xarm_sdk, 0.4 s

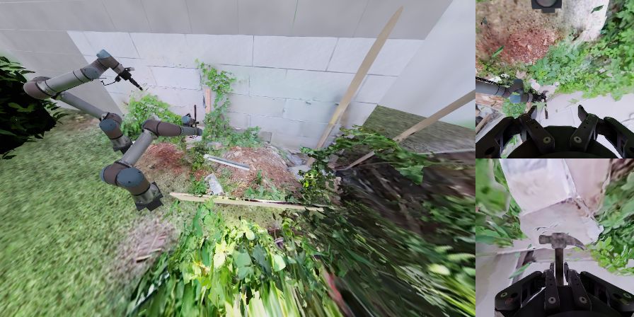R 759 300 91, 56 57 -60, -67 74 8, 24. L 379 428 540, 47 -2 -88, 2 100 -1, 88. Camera 137 -1172 998, 47 52 -71, 74 -67 0
right.set_servo_cartesian([759.1, 300.0, 90.8, 172.7, 52.8, -143.4])
right.set_gripper_position(229)
left.set_servo_cartesian([379.5, 428.2, 540.1, -179.2, 27.9, 179.1])
left.set_gripper_position(850)

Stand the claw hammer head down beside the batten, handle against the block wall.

right.set_servo_cartesian([758.9, 301.1, 84.3, 172.1, 51.8, -143.9])
right.set_gripper_position(0)
